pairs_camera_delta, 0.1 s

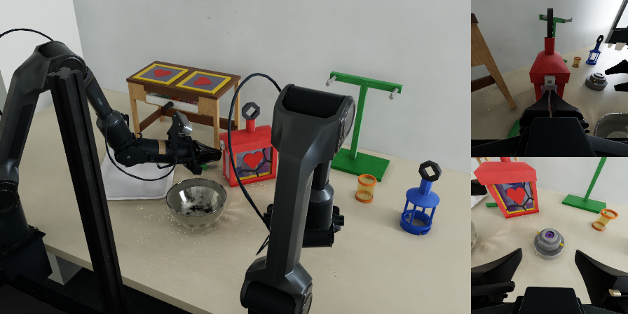R 142 126 1009, 4 0 100, 100 3 -4, 98. L -50 -6 1141, 91 5 42, 33 52 -79, 2. Camera 706, 0 -84 -54

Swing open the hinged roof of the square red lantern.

R: position x=+0 y=+0 z=+0 rotation rx=-0.1 ry=+0.1 rz=+0.1 grip=+1 | L: position x=+6 y=-3 z=+2 rotation rx=+0.3 ry=+0.4 rz=-0.6 grip=-1
